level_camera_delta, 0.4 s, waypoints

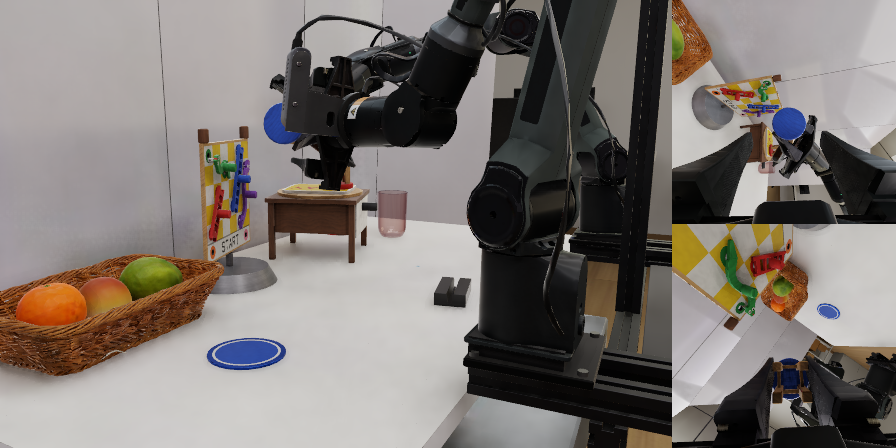R -72 32 926, -55 45 -70, 78 58 -23, 40. L -43 19 835, -58 5 81, 9 -99 12, 86. Camera 282, 0 18 98, 100 0 0

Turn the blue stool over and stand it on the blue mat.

R500501494495503499494 L500500500500501500501
